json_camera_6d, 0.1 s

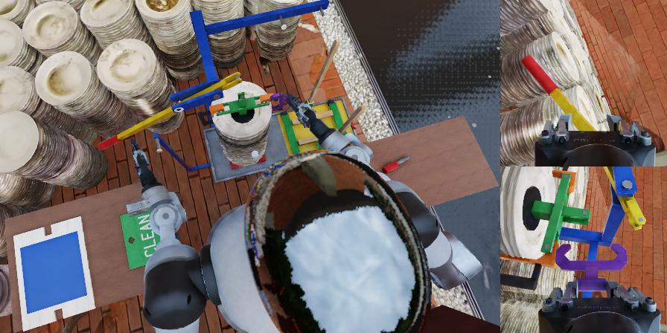R 128 -228 918, -64 -73 22, -14 -17 -98, 40. L -398 -72 938, -49 -80 35, 24 -51 -83, 53. Camera 1474, 0 -23 -97
{"right": {"position": [0.128, -0.228, 0.918], "rotation": [-0.754, 0.656, -0.009, -0.139, -0.173, -0.975], "gripper": 0.040}, "left": {"position": [-0.398, -0.072, 0.938], "rotation": [-0.841, 0.319, -0.436, 0.237, -0.507, -0.829], "gripper": 0.053}}

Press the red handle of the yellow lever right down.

{"right": {"position": [0.102, -0.236, 0.914], "rotation": [-0.767, 0.637, -0.077, -0.065, -0.197, -0.978], "gripper": 0.000}, "left": {"position": [-0.411, -0.073, 0.943], "rotation": [-0.843, 0.367, -0.394, 0.175, -0.504, -0.846], "gripper": 0.054}}
